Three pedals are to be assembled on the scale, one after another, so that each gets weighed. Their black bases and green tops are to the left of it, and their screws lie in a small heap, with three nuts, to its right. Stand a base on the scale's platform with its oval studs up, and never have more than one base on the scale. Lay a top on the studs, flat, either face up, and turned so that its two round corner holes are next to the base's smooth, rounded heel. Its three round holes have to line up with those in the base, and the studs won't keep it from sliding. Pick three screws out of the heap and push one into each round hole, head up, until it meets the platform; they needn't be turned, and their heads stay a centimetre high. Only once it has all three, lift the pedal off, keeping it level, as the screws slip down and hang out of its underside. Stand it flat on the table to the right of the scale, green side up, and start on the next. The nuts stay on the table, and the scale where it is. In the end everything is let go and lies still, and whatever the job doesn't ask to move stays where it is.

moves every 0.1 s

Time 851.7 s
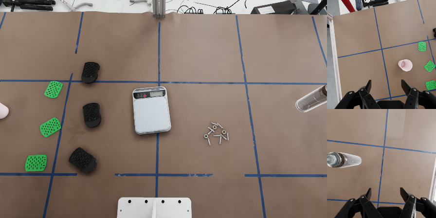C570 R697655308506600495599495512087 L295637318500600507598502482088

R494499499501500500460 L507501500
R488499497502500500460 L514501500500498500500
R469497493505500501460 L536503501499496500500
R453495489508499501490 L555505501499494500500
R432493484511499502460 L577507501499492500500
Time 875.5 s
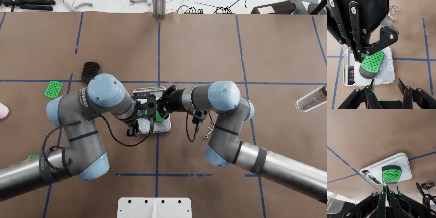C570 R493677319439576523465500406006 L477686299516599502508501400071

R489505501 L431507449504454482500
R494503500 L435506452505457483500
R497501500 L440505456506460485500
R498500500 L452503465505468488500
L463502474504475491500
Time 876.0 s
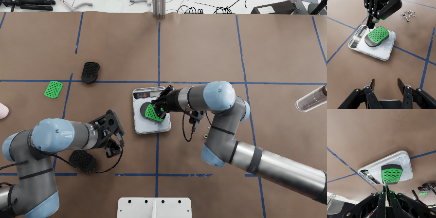C570 R491678319439576523465500406006 L459688286528594517549501413071

L476500483503484494500
L485500490502490496500
L492499495501495498500
L496499497
L498499499
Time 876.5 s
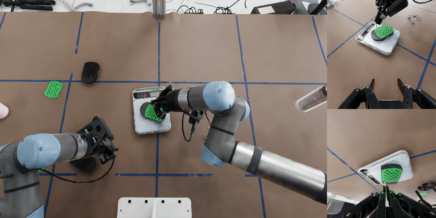C570 R491678319439576523465500406006 L454688283530593522558500419071

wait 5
R499501500
hold
R497501500
R495502500
R495503500
R495504500
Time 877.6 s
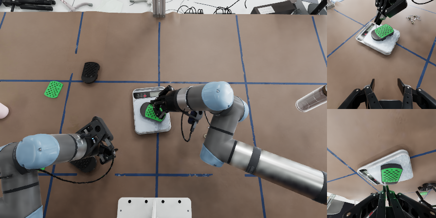C570 R490679319439576523465500406006 L454688282530593522558500419071

R496504500
R497504500
R498503500
R499502500
hold
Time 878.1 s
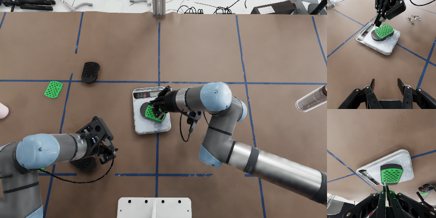C570 R490680319439576523465500406006 L454688283530593522558500419071

hold
R499502500
R499503500
R500504500
R500505500
R500504500
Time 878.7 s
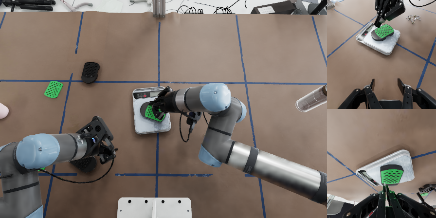C570 R489681319439576523465500406006 L454688283530593522559500419071

R500503500
R500502500
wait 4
R500501500
hold
R500503500
R500504500
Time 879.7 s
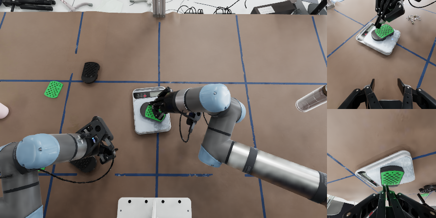C570 R489682319439576523465500406006 L454688283530593522559500419071

R500504500
R500504500
R500503500500500500514
R500502500500500500508
R501498499500500500508
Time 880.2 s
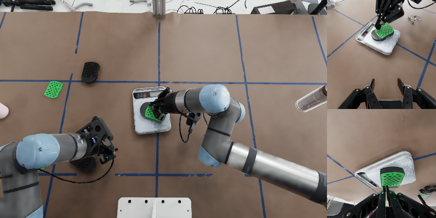C570 R489683319439576523465500406007 L454688283530593522559500419071

R502494499500500500508
R511487497498500494500
R520482496496500488495
R541482493490500472500
R559483491485500458500
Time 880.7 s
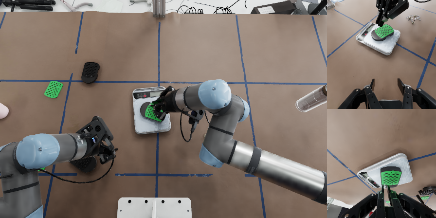C570 R492680319444580521465500406014 L454688283530593522559500419071

R576492488480500445500
R567494489482500452500
R578500486479501444500
R588509484475501436500
R598517482473501428500
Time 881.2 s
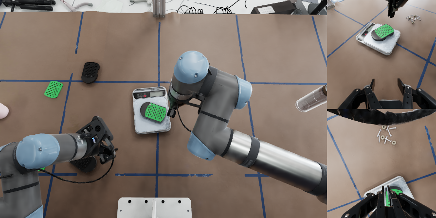C570 R514681315498600502465501406012 L454688283530593522559500419071

R597524482472501428500
R594527482473501430500
R575522483477501443500
R556517486483500457500
R536509491489500472500
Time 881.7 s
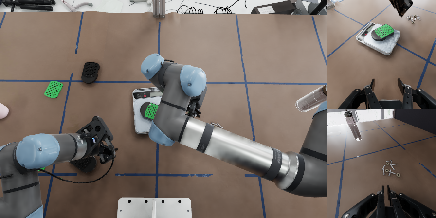C570 R538689311555581479464500407012 L454688283530593522559500419071

R521505495493500484500
R511502497496500491500
R505501498498500496500
R502500499
hold
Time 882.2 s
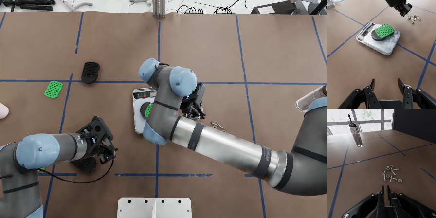C570 R543690310566571475464500407012 L454688283530593522559500419071

hold
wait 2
R504501498
R508503497
R519507492
R530511488
